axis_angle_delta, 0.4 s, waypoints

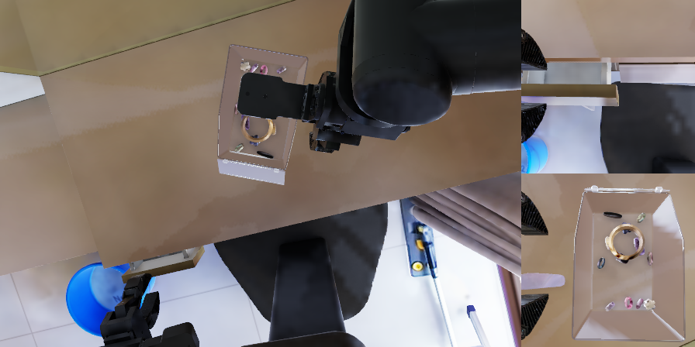R 273 -100 141, -1 12 -99, 94 -35 -5, 60. L 11 282 44, 21 1 -98, -98 -5 -21, 33. Camera 294 -64 855, -13 10 -99, -21 -98 -8

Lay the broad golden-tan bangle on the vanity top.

right position: 0.0 4.6 -0.2; rotation: 0.98 -0.02 -0.18 2.6; gripper: 6.6
left position: 0.0 0.0 0.0; gripper: 3.3
